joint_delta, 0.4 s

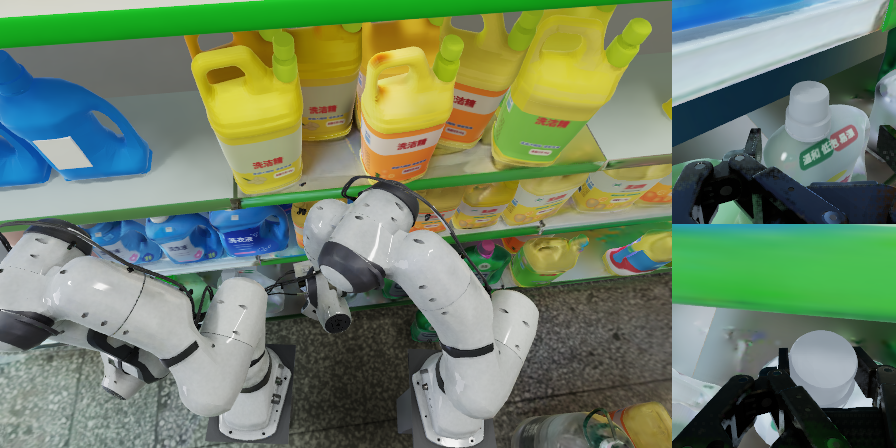R joints 57 47 -2 -130 -140 132 -3, 364 118 -112, 74 22 -63, 29 -96 0, 51. L joints 79 47 4 -143 -78 111 10, 227 444 -60, 85 -40 -35, -43 -90 -1, 87. Camera -183 47 1138, 49 1 -87, 3 -100 1

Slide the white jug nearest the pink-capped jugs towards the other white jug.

R519505515549566512450460 L500500500500500500500501
